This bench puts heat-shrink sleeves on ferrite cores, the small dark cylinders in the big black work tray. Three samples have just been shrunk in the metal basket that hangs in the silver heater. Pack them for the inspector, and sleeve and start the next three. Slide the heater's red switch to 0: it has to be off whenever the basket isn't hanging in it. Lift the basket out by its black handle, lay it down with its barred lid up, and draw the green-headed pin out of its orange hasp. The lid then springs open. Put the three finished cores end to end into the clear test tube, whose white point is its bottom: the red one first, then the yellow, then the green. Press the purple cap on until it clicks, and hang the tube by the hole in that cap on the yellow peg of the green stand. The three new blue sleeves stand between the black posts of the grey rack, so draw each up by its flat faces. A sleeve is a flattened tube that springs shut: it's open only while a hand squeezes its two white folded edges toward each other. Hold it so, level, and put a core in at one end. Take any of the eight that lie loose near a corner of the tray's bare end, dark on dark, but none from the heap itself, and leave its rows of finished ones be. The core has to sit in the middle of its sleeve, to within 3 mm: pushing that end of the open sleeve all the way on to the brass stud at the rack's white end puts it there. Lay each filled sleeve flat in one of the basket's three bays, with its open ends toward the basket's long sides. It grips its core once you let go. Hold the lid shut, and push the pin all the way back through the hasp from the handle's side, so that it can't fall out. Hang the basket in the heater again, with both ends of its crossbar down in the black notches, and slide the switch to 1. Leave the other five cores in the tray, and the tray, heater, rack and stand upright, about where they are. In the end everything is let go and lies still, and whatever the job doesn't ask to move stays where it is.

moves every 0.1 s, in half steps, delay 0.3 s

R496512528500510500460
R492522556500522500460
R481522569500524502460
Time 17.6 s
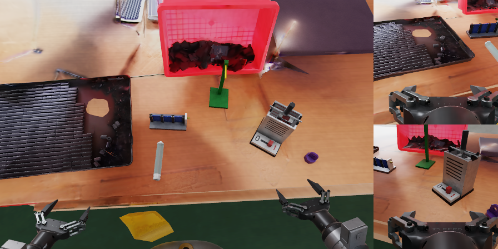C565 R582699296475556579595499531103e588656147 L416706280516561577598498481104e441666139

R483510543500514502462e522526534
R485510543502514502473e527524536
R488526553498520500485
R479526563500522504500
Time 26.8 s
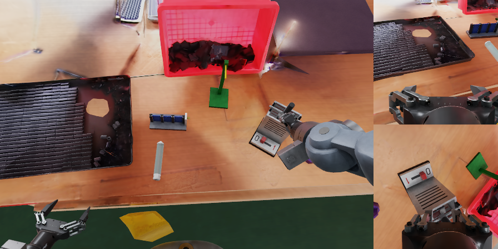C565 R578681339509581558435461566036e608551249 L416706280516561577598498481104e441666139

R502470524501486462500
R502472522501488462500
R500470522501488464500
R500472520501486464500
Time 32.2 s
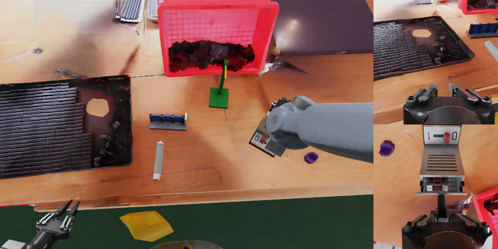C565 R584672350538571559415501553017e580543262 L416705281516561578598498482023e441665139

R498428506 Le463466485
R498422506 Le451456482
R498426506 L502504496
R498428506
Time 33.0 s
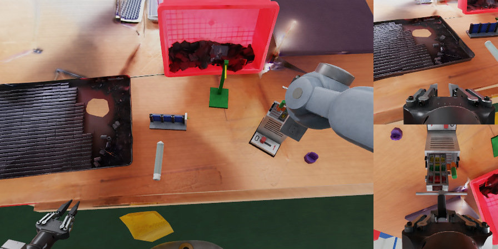C565 R584646349538571559416501554017e585534242 L416705280516561577598498481023e432658135

R475488484501510538490
R473500484499508538490 Le464466493
R475508482499508540490 Le460464493
R477508484499508540490 L500504498
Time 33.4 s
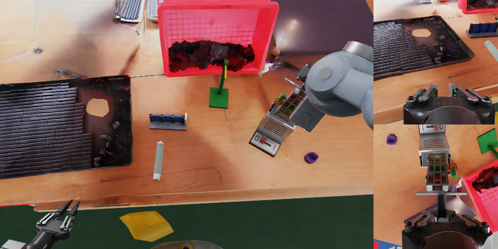C565 R581638347528577557419486558017e594535233 L416706280516562577598498481023e427653134

R475510482499508540490 L500500500
R473512480499510540490
R475514480497510536490 L527498512502512504500e445470508
R477516480497510534490 L556496522501526510500e414468522
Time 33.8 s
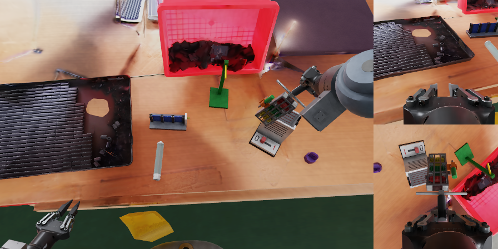C565 R577640344511583555428468562017e605541228 L416706280516562577598498481023e423650134

R483510487500506524490e543538485 L551498516499522508500
R483516485498508524490e543542487 L551496518499522508500
R479522480496510530490 L560496525501528510500
R483518485496508524490 L550492522501522508500e431486537
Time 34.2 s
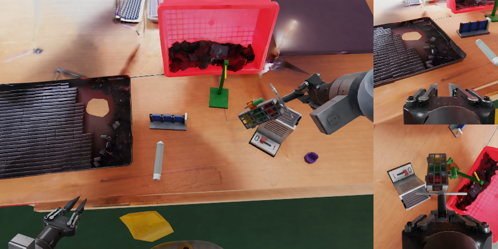C565 R572644340494584553442453567017e615549224 L423705283521562576596502471023e414647136

R483520485496510522490 L551496520501522508500e428482545
R479528480496514528490 L563498521501528510500
R483526481496510522490 L551496518502522506500
R481530481494512522490 L549494520501522508500
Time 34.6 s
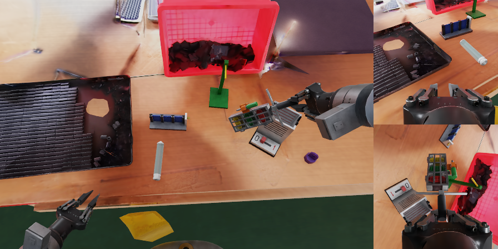C565 R569649336482584552458446572017e623558221 L434705287530564571588509454023e401646144

R477536480494516528490 L560496523499528510500e417484584
R484534479492512521490 L551494520501522508500e428476575
R484536479493512519490 L549498518501522508500
R482544479492516523490e531556492 L563498521499528510500
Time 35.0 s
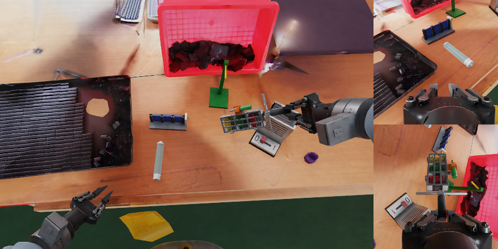C565 R565657332472582551476443578017e629565220 L446704291539565565578515439023e388645156

R482542477491512519490e525550494 L545496521501522508500
R480538478491514519490 L545498521501520508500e444462598
R482548479490518521490 L556502522499526510500e440452628
R484548477491514517490 L543498519501522510500
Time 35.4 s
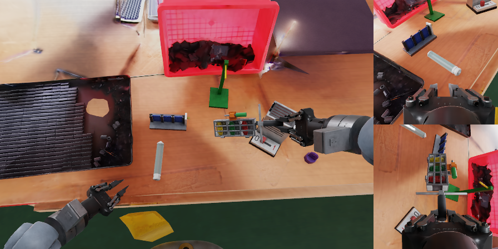C565 R563666327466581548491446584017e634574219 L456703295545568558565520427023e375641175

R484546479491514517490 L539500521501520508500
R484552479488518521490 L552502522501526510500e502544578
R484550475487516517490 L544496527501520508500e507542571
R484548477489516517490 L546496526501520508500
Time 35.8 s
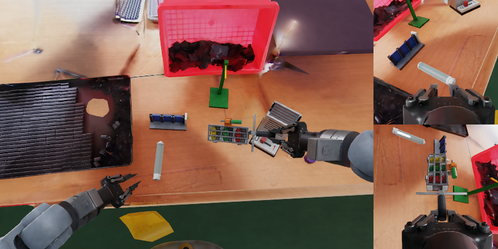C565 R560674324462579547505451587017e637581219 L465703298549570551553523418023e369639192

R482556477489518519490 L554500526501526510500
R484552475489514517490 L548498524502520506500
R484550477489514517490 L544500527502520506500
R484556475486518521490 L550506524501524510500
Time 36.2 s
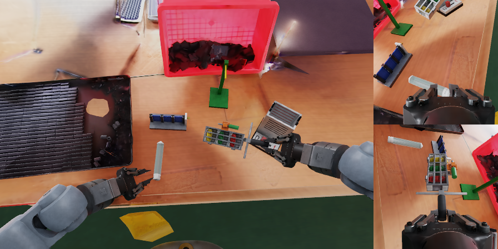C565 R557687319457578546525461589017e639588219 L478703302553574541533526409023e371648209

R486552475487516517490 L542504525501520508500e509480593
R488550479489516517490 L542504523501520510500
R484556479488518521490 L552506526501524510500
R488554477489516517490 L546504524501522508500e535514573
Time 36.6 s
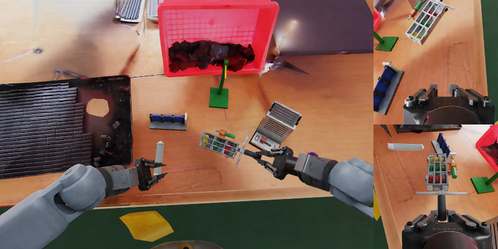C565 R555698314453577544539473588017e641596220 L487704307555577533517529406023e374650227

R488550479489516517490 L542508525499520508500e539514569
R486554479489520519490 L550510526499524510500
R488552479489516517490 L546506526501520508500
R489550483491512513490 L546510528501520508500
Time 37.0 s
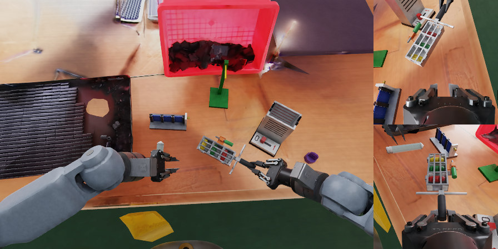C565 R552708310449574544552485584017e642603220 L498705310554580524499530405023e381650243

R493554489493512514490 L554514526499526510500
R495544490493510510490 L542510523499520508500
R500530498498504504490 L540512527499520508500
R498522506 L552516526499526510500
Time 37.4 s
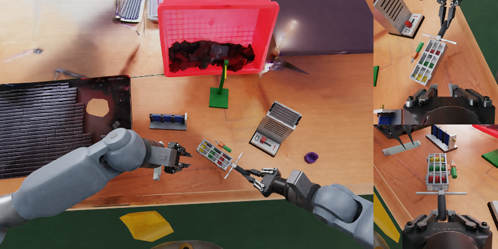C565 R550720306445571544561498579017e642612219 L509706314552584514478530407023e390650258

R498520502 L546510524502518506500
R500508502 L538512527502516506500
L540516523499520508500
L546512524499520508500
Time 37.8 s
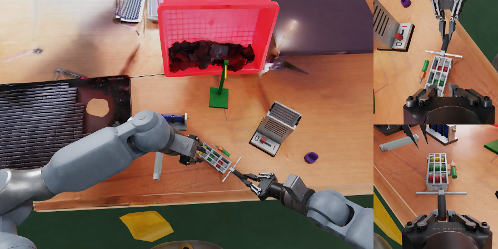C565 R549725305445571544562500578017e642619218 L518707318550587508464529411023e401648270

L521510518500510506500
L515510515500508504500
L517510513500510502500
L523508512500508502500
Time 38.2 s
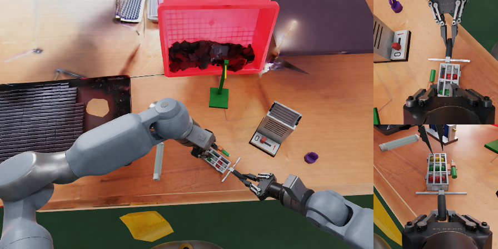C565 R549725305445571544562500578017e642620218 L527709321545589501450527417023e412645279

L515508511500506504500
L514506507500506502500
L512504507500504500500
L508506507498504500500
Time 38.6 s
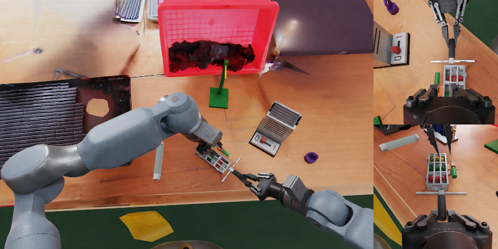C565 R549725305445571544562500578017e642620218 L530710323543590499444525421023e418644282

L510504505498504502500
L510506507500504502500e513480513
L510504505e511478511
L502504506
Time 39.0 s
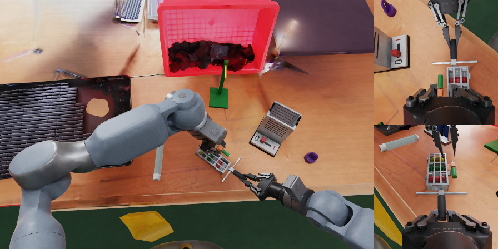C565 R549725305445571544562500578017e642620218 L533711324541591497441524423023e422643284

hold
hold
hold
hold
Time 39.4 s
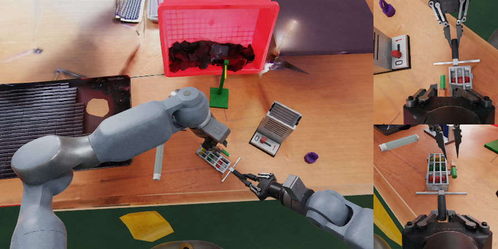C565 R549725305445571544562500578017e642620218 L534711325540592497439524425023e423640286

hold
hold
hold
hold
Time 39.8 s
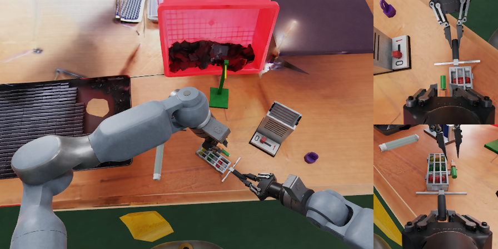C565 R549725305445571544562500578017e642620218 L534711325541591497439524425023e423640286

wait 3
L506514498
L510526499
L512530497
L510516499
L508512499
L508512499
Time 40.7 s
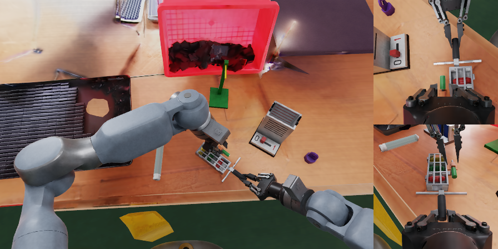C565 R549725305445571544562500578017e642620218 L535715325541591496440524424023e424641286

L508514499
L508512501
L508510499
L508510499
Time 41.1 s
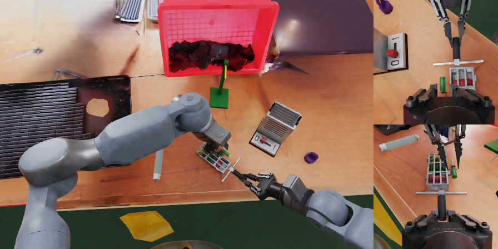C565 R549725305445571544562500578017e642620218 L536718325541591496439524424023e426643286

L508510499
L506508498
L504504498
hold
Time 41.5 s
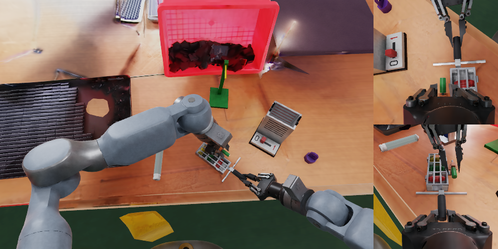C565 R549725305445571544562500578017e642620218 L537720325541591496440524424023e427644286

hold
hold
hold
hold
L500500500500500500477
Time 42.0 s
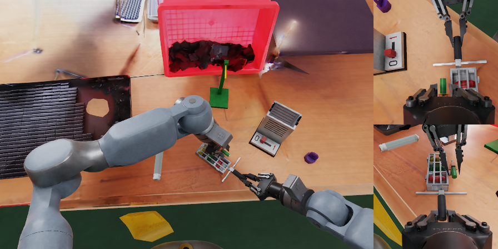C565 R549725305445571544562500578017e642620218 L538721325541591496439524424023e427644286

L500500500500500500477
L500500500500500500486
L500500500500500500489
L500500500500500500489
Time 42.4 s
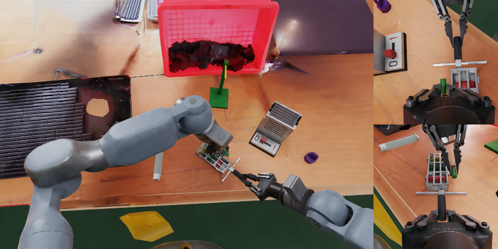C565 R549725305445571544562500578017e642620218 L538721325541591496439524424012e427644286

L500500500500500500489
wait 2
L513500489
L528500478
L534500471
L528500474
L521500482
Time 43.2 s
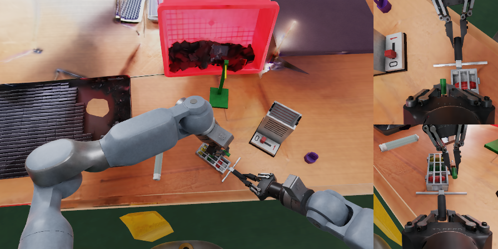C565 R549725305445571544562500578017e642620218 L539721324541591497440524424012e428644286

L513500489
L511500489
L509502491
L511500489
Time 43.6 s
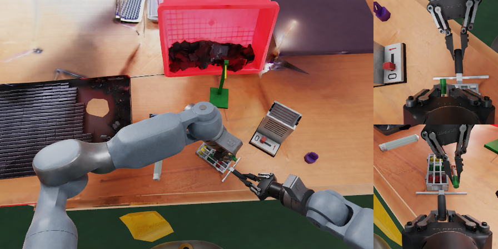C565 R549725305445571544562500578017e642620218 L544721320541591497439524424012e431645286

L511500491
L509500489
L509502489
L507502488
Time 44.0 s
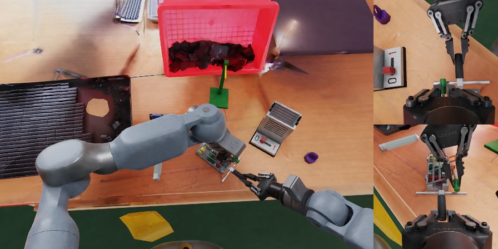C565 R549725305445571544562500578017e642620218 L546720319541591497440525424012e432646286

L505502490
L502502494
hold
hold
